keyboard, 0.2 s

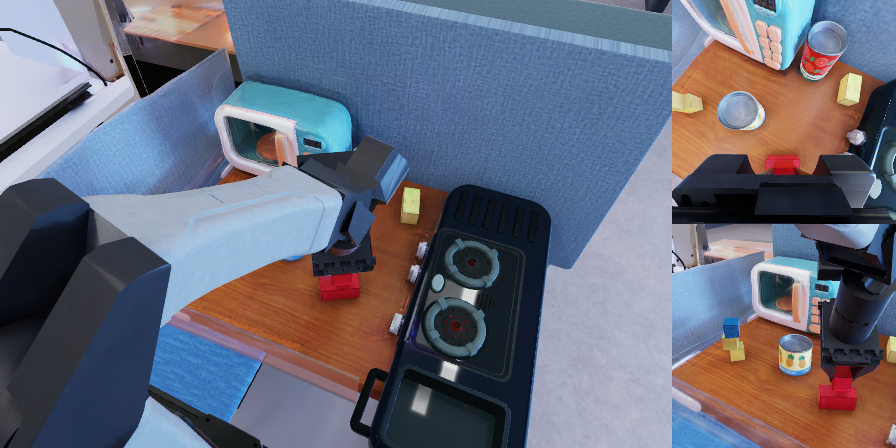R 6 532 333, -4 86 50, 99 -2 10, 26. Camera 592, 0 79 62, 100 0 0

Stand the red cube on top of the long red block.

> f2 s1 x11
